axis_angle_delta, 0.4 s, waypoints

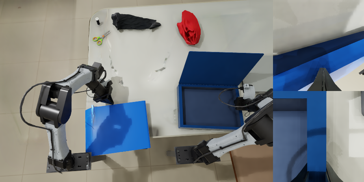R 255 -594 28, 40 -3 -92, -11 -99 -1, 17. L 290 102 60, -41 -47 -78, 14 -88 46, 0. Camera 26 -32 952, 34 -1 -94, -6 -100 -2

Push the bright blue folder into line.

right position: 0.0 0.0 0.0; gripper: 0.0
left position: 0.0 6.5 3.3; rotation: 0.38 -0.92 -0.05 9.4
